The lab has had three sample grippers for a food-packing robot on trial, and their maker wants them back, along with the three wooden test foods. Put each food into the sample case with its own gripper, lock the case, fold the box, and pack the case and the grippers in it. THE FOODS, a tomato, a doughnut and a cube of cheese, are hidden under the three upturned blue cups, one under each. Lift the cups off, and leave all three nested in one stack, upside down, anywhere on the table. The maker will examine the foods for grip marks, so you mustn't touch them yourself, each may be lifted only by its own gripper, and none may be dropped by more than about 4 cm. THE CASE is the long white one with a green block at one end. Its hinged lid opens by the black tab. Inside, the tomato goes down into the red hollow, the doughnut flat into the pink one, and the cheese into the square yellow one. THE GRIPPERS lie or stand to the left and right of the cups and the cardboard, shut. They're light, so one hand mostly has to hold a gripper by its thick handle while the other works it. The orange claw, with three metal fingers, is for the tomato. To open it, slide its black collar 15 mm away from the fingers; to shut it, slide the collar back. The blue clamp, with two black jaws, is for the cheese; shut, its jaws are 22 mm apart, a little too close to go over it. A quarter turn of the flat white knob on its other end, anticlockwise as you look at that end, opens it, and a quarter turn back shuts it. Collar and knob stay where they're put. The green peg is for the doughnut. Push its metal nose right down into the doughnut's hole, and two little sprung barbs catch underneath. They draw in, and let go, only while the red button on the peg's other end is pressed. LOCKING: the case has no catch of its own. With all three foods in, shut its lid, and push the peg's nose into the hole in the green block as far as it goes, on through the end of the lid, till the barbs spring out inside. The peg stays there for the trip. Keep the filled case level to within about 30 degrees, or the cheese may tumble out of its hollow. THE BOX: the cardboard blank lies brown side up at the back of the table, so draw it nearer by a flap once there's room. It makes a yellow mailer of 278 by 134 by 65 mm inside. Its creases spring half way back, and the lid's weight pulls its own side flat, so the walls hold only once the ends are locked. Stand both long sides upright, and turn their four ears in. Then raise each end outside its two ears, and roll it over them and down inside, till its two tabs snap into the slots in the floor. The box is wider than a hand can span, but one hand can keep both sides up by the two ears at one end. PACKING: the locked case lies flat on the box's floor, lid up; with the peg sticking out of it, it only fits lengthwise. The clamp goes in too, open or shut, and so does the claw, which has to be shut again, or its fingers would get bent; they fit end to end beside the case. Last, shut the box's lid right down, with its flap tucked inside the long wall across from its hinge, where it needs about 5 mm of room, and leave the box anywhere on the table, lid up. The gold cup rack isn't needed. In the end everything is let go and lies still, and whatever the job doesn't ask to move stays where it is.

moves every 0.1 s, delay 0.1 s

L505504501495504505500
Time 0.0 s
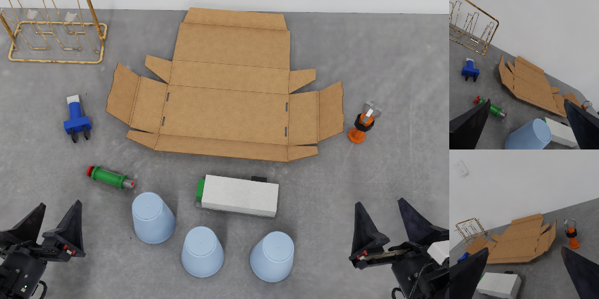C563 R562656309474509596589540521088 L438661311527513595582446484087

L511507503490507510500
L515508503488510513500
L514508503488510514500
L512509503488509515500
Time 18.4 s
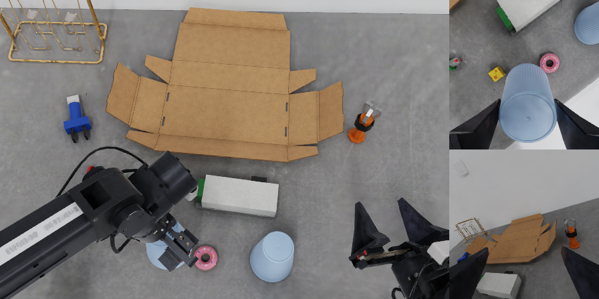C563 R562656309474509596589540521088 L476677302512598515575501433062

L462491499500484501490
L463492499500485502490
L463492498500485502490
L461492498499484501490
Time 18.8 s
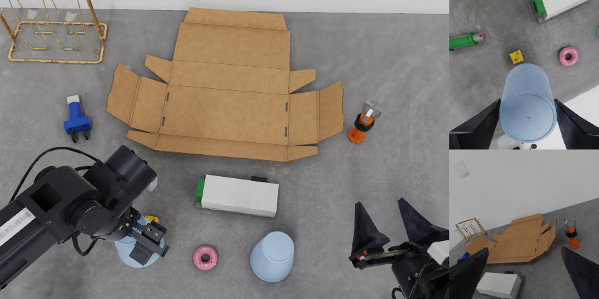C563 R562656309474509596589540521088 L463673302509598517586501449062

L463492498499485501490
L464493497499486501490
L463493497499485501490
L465493497499486501490
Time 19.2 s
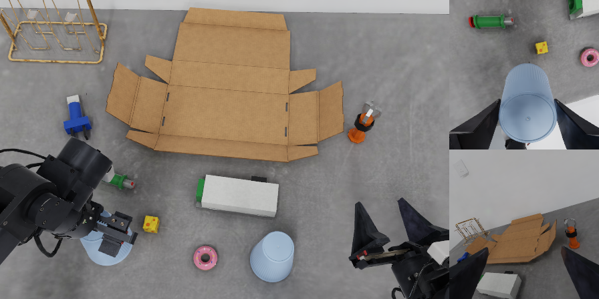C563 R562656309474509596589540521088 L449671303505598518594501467062

L465494497499486501490
L463493497500486500490
L466494496500487500490
L467494496499487500490
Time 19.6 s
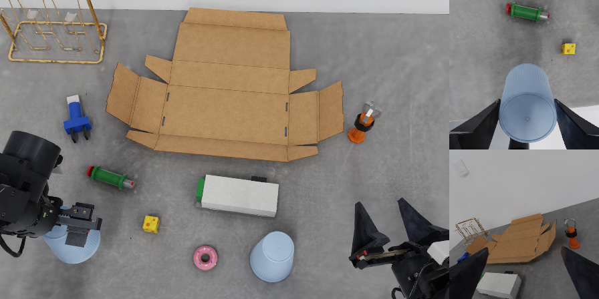C563 R562656309474509596589540521088 L435668303501598519599502486062

L465494497499486500490
L467493498500488500490
R505507510500495497494 L468493498500488500490
R510515521500489494494 L466493498500487500490
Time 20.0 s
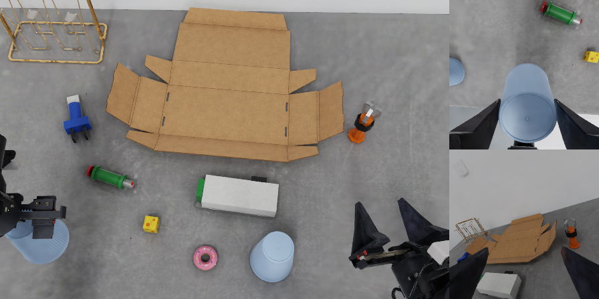C563 R563657310474509596589540520087 L422667302497598518600502505062

R506515521502485493500 L468494498500487500490
R503509520505482492492 L468494498500487500490
R507509523505482491493 L466494498500486500490
R507509521505484492495 L469494498500488500490
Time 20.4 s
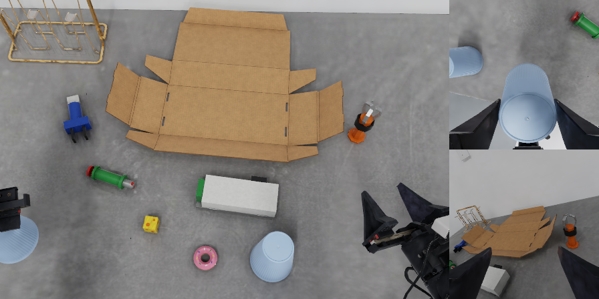C563 R568665319462514591588536532078 L409665302494598516597502524062

R507508521506484491492 L468494498501488500490
R509509524506484491493 L466494499501486500490
R509510522504486491500 L469495499501487500490
R509511521504486491493 L468496500501487500490
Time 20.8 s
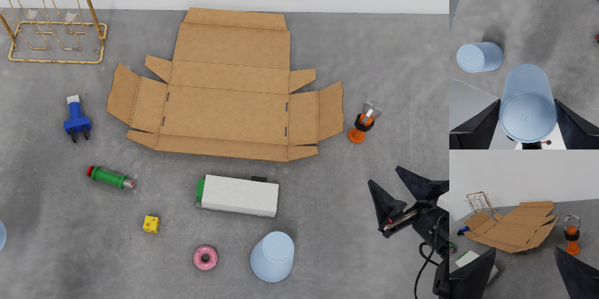C563 R572671328447517583583528548070 L396664302491598515591502541062

R510514523504485491493 L465495500501486500490
R509517520502486493495 L468496501501487500490
R509517520501486493492 L468496501501487500490
R510518522501485493493 L465496501501485500490
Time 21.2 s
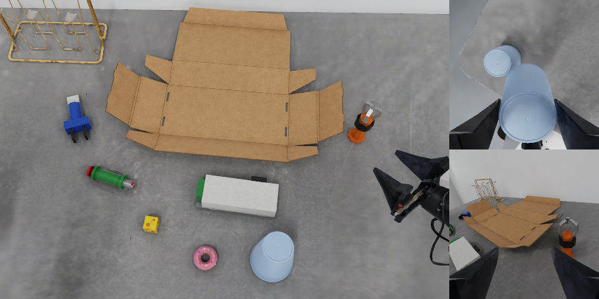C563 R576675337437520575578519560064 L385663302489598513584502555062

R509519519501486494500 L467496500501485501490
R509520519500485494494 L471503500501487501490
R510521521500484494494 L471509500500487501490
R507518516500486495500 L475510500500489501490
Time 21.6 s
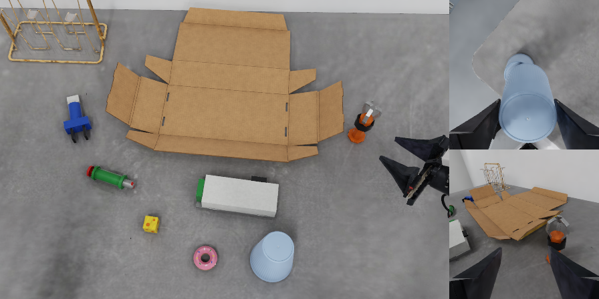C563 R582682348426526562566511574054 L371664302487598511572501570062

R506519514500486496500 L486516500501494501490
R509519519500484495500 L495523500
R507518516499487496500 L499523500
R505519513498487496500 L498521501
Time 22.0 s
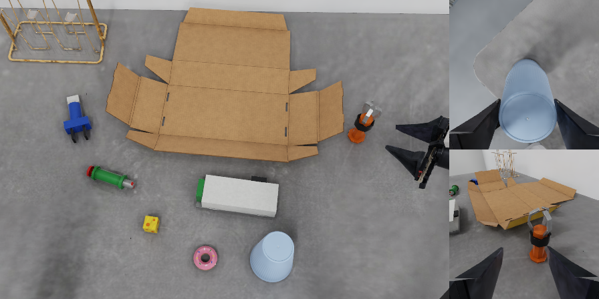C563 R587688357419532549553504585052 L367672301487599510567502574062

R506518515499488496500 L498520501
R505519513498488496500 L499520501
R502514507497491498500 L499514501
R497512503497495500500 L499511501
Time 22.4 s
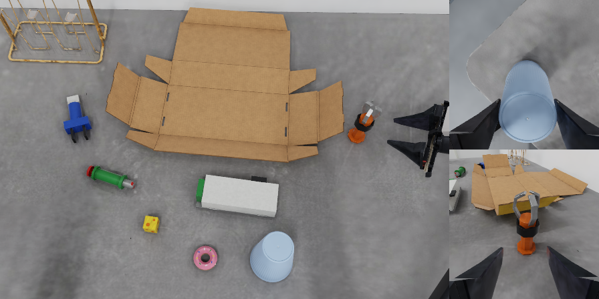C563 R591694364416538538541499591052 L367680301486599510567502574062

R494512500496498502500 L499511501
R493513501497498502500 L499510501
R495512502497499501500 L500508501
R496510501 L500508501
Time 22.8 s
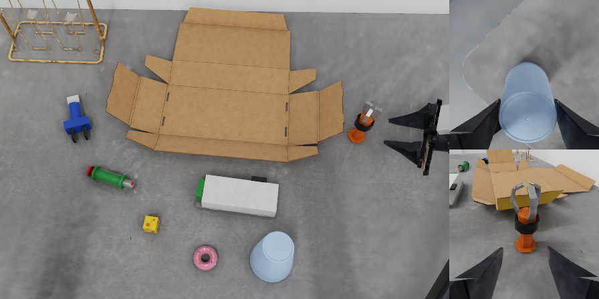C563 R589698365415540534537499593052 L366685302486598511567502574062

R496509501497499502500 L500508501
R495510500497499502500 L500507501
R494510500496499502500 L500507500
R496507499497500502500 L500505500
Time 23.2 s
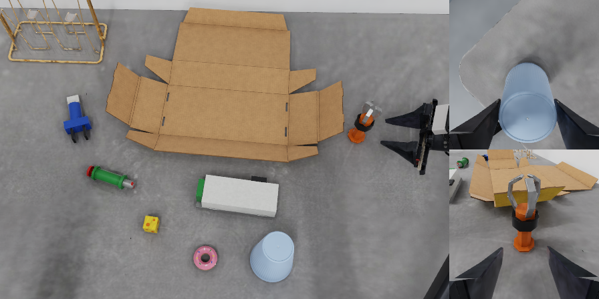C563 R589700367415540533536498593052 L366687302486598511567502575062

R497506499497500502500 L500503501
R498505498497500502500 L500502501
R498504498497500502500 L500502501
R498504497497501502500 L500502501
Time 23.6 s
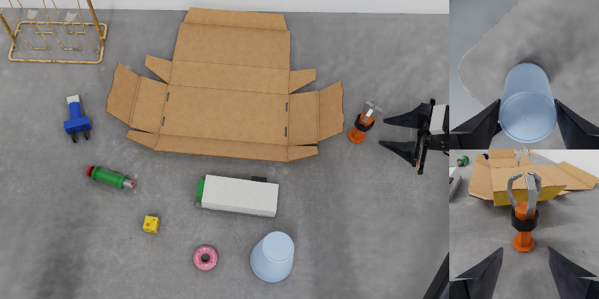C563 R588701367415540533535498594052 L366688302485598511567502575062

R498504497496501503500 L500503500
R498502498497500502500 L500502500
L500502500
L500502500
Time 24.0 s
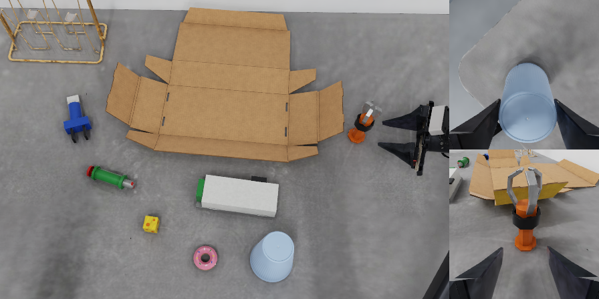C563 R588702366414540532536501593052 L366688302485598511567502575062

L500502500
L500502500
L500502500
L500502500
L500502500
L500502500
R493503504 L500502500499499500517
R485506507 L500502500499499500517
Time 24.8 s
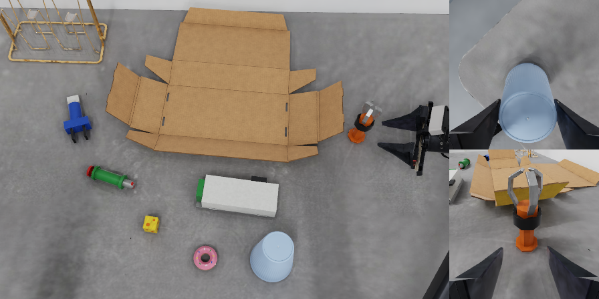C563 R588702366414540532535502594052 L366688302485598511566501575064

R483507509 L506487498499501500512
R485503510 L511470496500503500500
R489500509502501500500 L514460494500504500500
R489501509 L526474495499508500500
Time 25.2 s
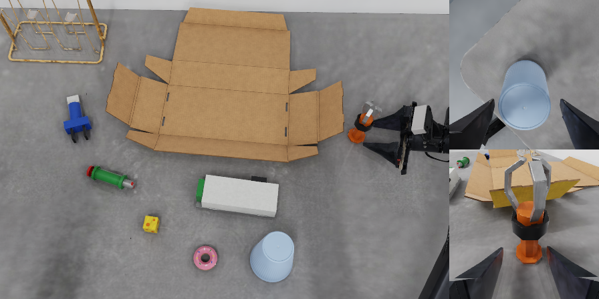C563 R581705368413540530534503594052 L367685302485598511567502575078

R489502509 L537488496499513499500
R488501509 L542496497499515499500
R493498507502500500460 L541498497499515499500
R499496504502501500460 L541499498500515499500
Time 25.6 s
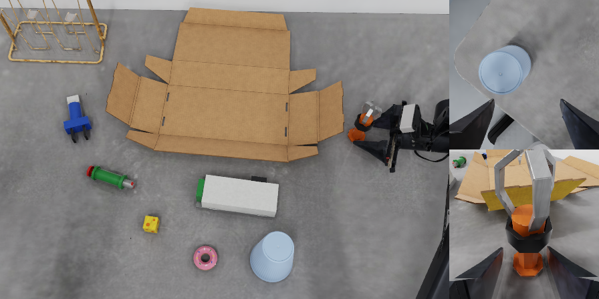C563 R576707371413539531534503594046 L380678301487598513577502563078

R501496503502501500461 L540499498500515499500
R510488498502499497479 L540499498500514499500
R517479493502498495479 L540499498499514499500
R521475490502497494479 L539499497499514500500
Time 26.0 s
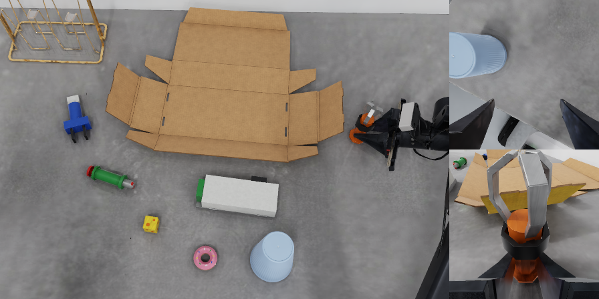C563 R577705371413540530534502594022 L395678301490598516588502547078

R515483489503495491490 L539499496499514500500
R508490489505493489490 L539499496499513500500
R504495490505492488490 L538499496499513500500
R503496491505492487490 L537499496500512500500
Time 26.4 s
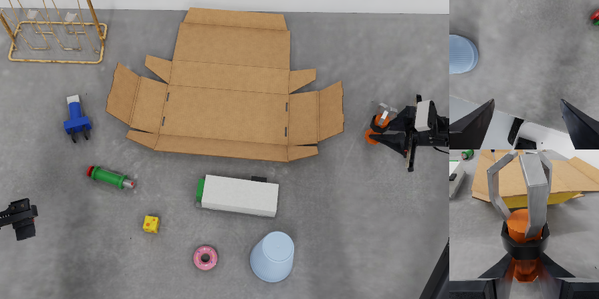C563 R582701367416547527528496596022 L410679301493598517596501528078

R503497491505492487490 L537499496500513500500
R503498492505492487490 L537500496499512500500
R503499491504493487490 L537500496499512501500
R503499491504493487490 L537499496500512501500
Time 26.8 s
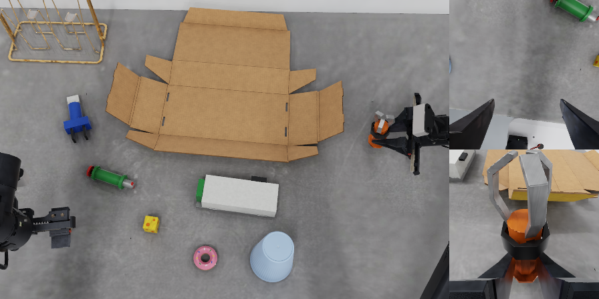C563 R583700364421558521518488598022 L425679301497598518600501510078

R503498493505492487490 L535499496500512501500
R504499493506492487490 L535499498500512500500
R504500492506492487490 L536498500501513500500
R504499493505493487490 L536496501502513500500
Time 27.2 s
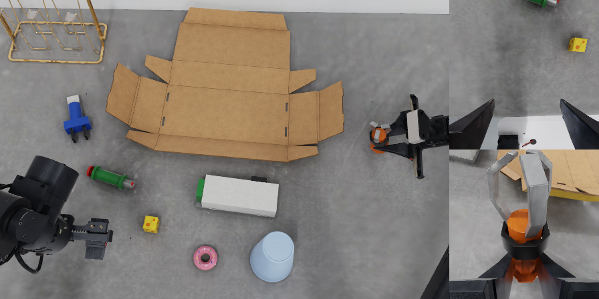C563 R583701360429568517506482598022 L440680299500599516600501491078

R504499494505493487490 L537496501502513500500
R505499494505493487490 L537496501502513500500
R505499494506492487490 L536496501502512500500
R505499494506492487490 L536496501502513500500
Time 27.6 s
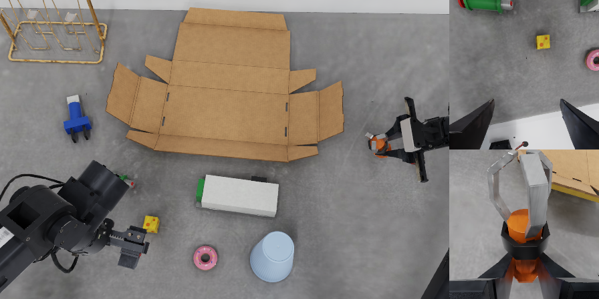C563 R584701357438577514494477597022 L455680299504599516596501473078

R504498494506492487490 L537496502501513500500
R505498494505493487490 L537496502501513500500
R505498494505493487490 L538496501502514500500
R505499494506493487490 L538496500502514500500
